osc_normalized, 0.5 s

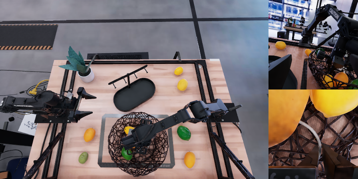R -143 -39 30, 13 -4 -99, 97 -22 13, 4. L -16 223 213, -7 -100 5, -98 8 19, 80. Camera -253 14 919, 41 0 -91, 0 -100 0

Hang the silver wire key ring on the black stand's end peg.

[-0.033, -0.118, 0.187, -0.047, -0.058, -0.018, 1.00, 0.000, 0.000, 0.000, 0.000, 0.000, 0.000, -1.00]
